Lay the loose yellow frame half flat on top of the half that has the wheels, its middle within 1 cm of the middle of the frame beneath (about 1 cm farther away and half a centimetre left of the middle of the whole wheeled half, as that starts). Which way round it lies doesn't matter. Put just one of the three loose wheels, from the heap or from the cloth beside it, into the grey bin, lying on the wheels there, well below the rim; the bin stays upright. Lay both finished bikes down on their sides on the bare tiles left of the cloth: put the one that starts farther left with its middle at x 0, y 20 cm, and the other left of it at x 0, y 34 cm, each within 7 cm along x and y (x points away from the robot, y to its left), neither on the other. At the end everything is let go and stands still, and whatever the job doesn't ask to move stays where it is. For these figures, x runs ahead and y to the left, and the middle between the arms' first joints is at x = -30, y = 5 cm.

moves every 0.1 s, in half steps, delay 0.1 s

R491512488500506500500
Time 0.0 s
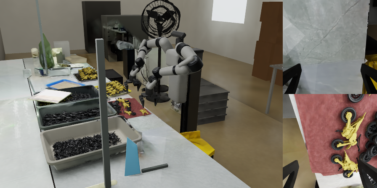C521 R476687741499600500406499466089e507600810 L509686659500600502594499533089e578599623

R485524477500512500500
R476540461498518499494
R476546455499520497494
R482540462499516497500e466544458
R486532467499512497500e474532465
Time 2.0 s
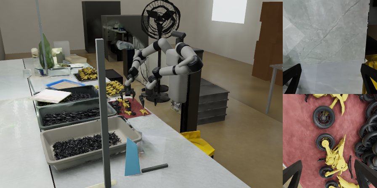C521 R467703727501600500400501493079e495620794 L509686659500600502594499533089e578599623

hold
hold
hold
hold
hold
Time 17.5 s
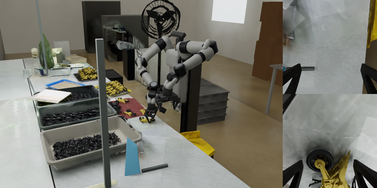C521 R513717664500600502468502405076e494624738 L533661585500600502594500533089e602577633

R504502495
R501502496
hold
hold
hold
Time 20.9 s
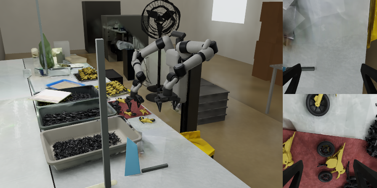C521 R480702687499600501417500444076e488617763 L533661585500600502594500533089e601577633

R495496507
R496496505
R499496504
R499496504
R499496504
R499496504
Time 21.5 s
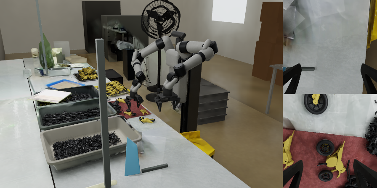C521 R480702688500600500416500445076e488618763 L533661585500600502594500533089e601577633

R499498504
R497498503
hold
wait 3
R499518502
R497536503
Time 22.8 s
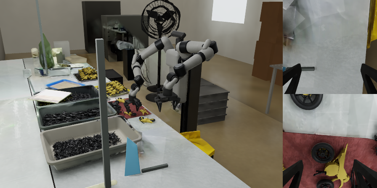C521 R478712690501600501414502448076e488623763 L533661585500600502594500533089e601577633

R504522495
R503522492
R502520494
R504512495497498501495
R503506492497498501495
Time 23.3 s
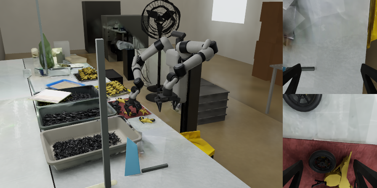C521 R478716690501600501414502448075e489626762 L533661585500600502594500533089e601577633

R502504494497496501492
R502502494499496502492
R500502496499498502492
R500502496499498502492
R500502496499498502492
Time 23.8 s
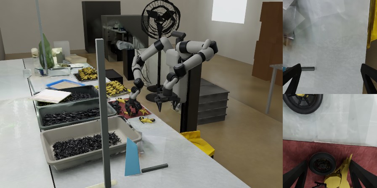C521 R478717689501600501415502448060e489626762 L533661585500600502594500533089e601577633

R501502498499498502492
R501502498500498500492
R503502499500500500495
R502502501500500500495
R500498506500504500506
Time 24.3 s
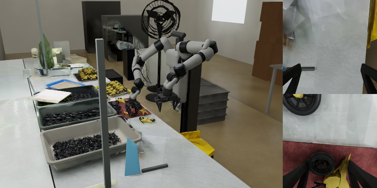C521 R478717689500600500415501447057e489627762 L533661585500600502594500533089e601577633

R498496510500506500500
R498496512500508500500
R497496509500508500500
R497498509501508498500
R498500510499508497500
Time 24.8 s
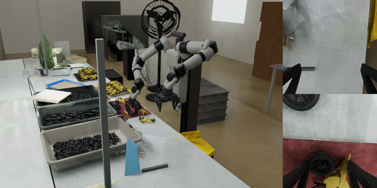C521 R478717690500600501414500450057e489627763 L533661585500600502594500533089e601577633

R498502512498508499500
R498502510500506500518
R499502508501504498518
R500500506501504498511
R500498504
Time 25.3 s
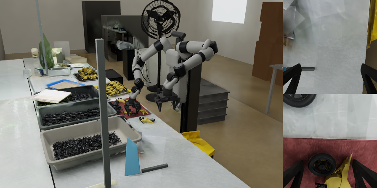C521 R478717691499600500412499452073e489628764 L533661585500600502594500533089e601577633

hold
hold
hold
hold
hold
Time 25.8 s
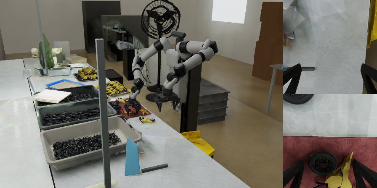C521 R477717692500600500412500453073e489627765 L533661585500600502594500533089e601577633

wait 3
R500478500
R500458500
R507432505500502500500
R515416512502506501500
R538442525502512501495
R552476532502518501495
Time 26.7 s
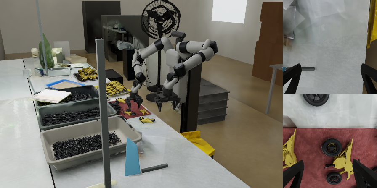C521 R482704693501600500410500457073e489623768 L533661585500600502594500533089e601577633

R558498534500520500493
R555504529501516498492
R541500521501512498492
R532500516498510499500
R527502514498508499500
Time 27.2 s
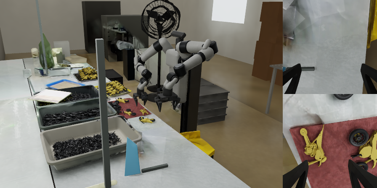C521 R494702700500600500405500470060e490629773 L533661585500600502594500533089e601577633

R521502512500506500500
R511500506502506501500
R506500507
R502502507501504503500
R505500504
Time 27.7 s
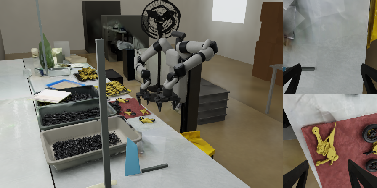C521 R499702703501600500403501475059e491630774 L533661585500600502594500533089e601577633

R505500504500504500500
R509502505
R506504507502504501500
R502504507
R497504503
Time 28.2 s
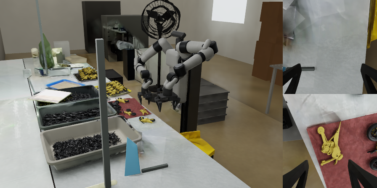C521 R502701704501600500403501477059e491631774 L533661585500600502594500533089e601577633

R496502500
R496502500
R496502500
R496504500
R496502500
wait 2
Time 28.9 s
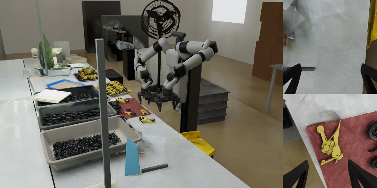C521 R501701704501600501403501478059e491631774 L533661585500600502594500533089e601577633

hold
R499520497
R498538495
R500546496
R501542492
R502538494
R504534495e497490486
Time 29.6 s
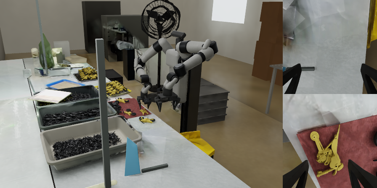C521 R500711704500600501402501479059e491632772 L533661585500600502594500533089e601577633

R504530495e497488486
R498522495
R496508492497500503495
R501502496497500501495
R503500497498500499492
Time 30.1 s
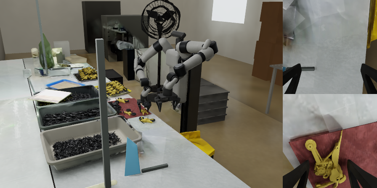C521 R500717704501600501402501479056e491631770 L533661585500600502594500533089e601577633

R504500495498500499492
R506500496498498499492
R505500498498498499492
R503500497500500500492
R501498498500500500492
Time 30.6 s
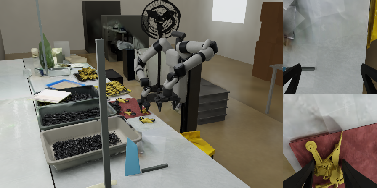C521 R500717704501600500402501479040e491631770 L533661585500600502594500533089e601577633

R502500501500500500492e499492497
R502500501500500500492
R500500500500500500495
R496500499500500500495
R496478499500500500506
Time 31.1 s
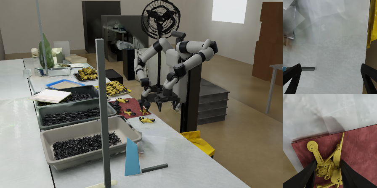C521 R501717704501600500402501478037e491630770 L533661585500600502594500533089e601577633

R498456499
R472438494500492500500
R440436491499488502500
R415460488500484506500
R416490491500484504500e494416475
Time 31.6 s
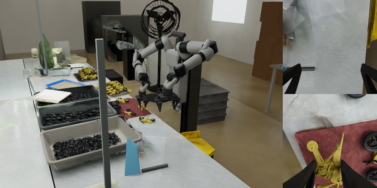C521 R495706701502600499404502472037e488619769 L533661585500600502594500533089e601577633

R424502491501484503500
R458494487499490502500
R464492487499492502500
R467500490500490500500
R458500493501490503500
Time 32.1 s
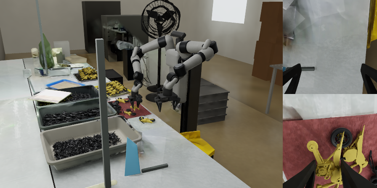C521 R482707699502600500407502462037e488607765 L533661585500600502594500533089e601577633

R466498494501492503500
R477498494500492500500
R483498494
R484500498500496500500
R486500497
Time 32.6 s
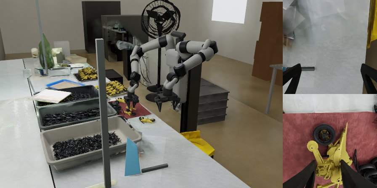C521 R475707698501600500410501457037e488605762 L533661585500600502594500533089e601577633

R488500498502496501500
R488498498
R488498498500496500500
R485498499
R489498500
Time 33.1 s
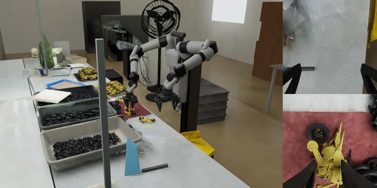C521 R472707697501600500411501455037e488604761 L533661585500600502594500533089e601577633

R496498499
hold
hold
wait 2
R498510495500494500500
R498518493500492500500
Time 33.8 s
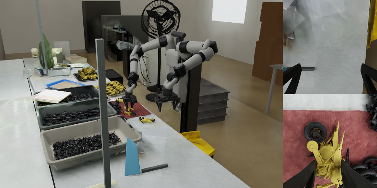C521 R471707697501600500411501454037e488604761 L533661585500600502594500533089e601577633

R503520492500492500500
R507518492
R508520496
R506518500
R506516502
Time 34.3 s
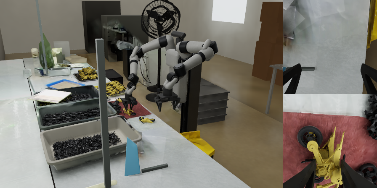C521 R470710695500600500413500450037e488606759 L533661585500600502594500533089e601577633

R506516500
R504516500
R504514500
R504510500
R503506499
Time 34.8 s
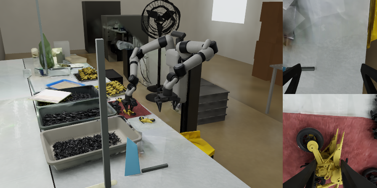C521 R470713695500600501413501450037e488608758 L533661585500600502594500533089e601577633

R503504499
R502504501
R502504501
hold
hold
hold
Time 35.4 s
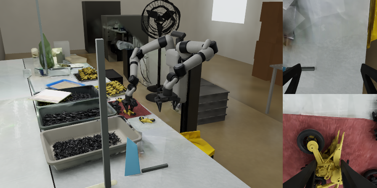C521 R471713695501600500413501450037e488608758 L533661585500600502594500533089e601577633

hold
R500500500500500500516
R500500500500500500516
R500500500500500500510
hold
hold
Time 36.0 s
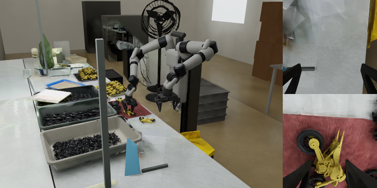C521 R471713695501600500413501450051e488608759 L533661585500600502594500533089e601577633

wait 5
R500478500
R500456500
R492424510
R480408527500504500500
R461428543497516503500
R453456553492526504500
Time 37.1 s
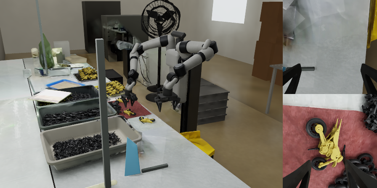C521 R469700698500600499413500450051e489599763 L533661585500600502594500533089e601577633

R465478549492522504500
R466486552493520502500
R462486550490522503500
R459490553490522503500
R462494556491522501500
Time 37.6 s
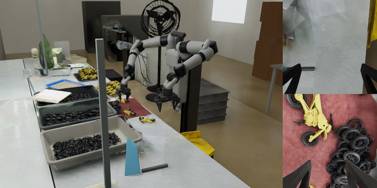C521 R458696711495600493406493468051e491595776 L533661585500600502594500533089e601577633

R461492554489522500500e512506554
R459490553489522502500e513506552
R481498534494514500500
R486498527496510500500
R482492521494510500500
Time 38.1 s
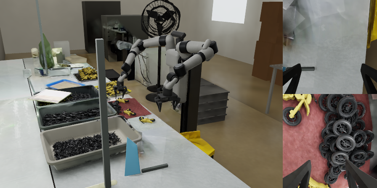C521 R449695723492599487402490483051e494596787 L533661585500600502594500533089e601577633

R477492528494514500500
R480496527496512500500
R484496522496510500500
R488494515496508500500
R487494512497506501500
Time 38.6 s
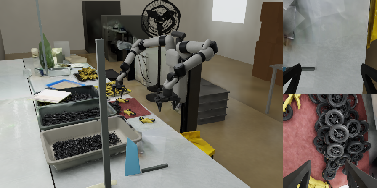C521 R446694728490598484401489491051e495596790 L533661585500600502594500533089e601577633

R490496509497506501500
R490496509496506500500
R490496509496506499500
R490496511
R492494510498504499500
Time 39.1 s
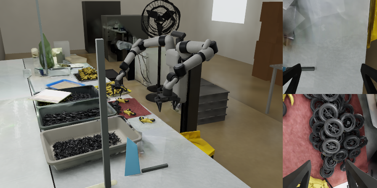C521 R443694731489598483401488495051e496596791 L533661585500600502594500533089e601577633

R495494507
R497496501
R499496497
R499496497
R499496497
R499496497
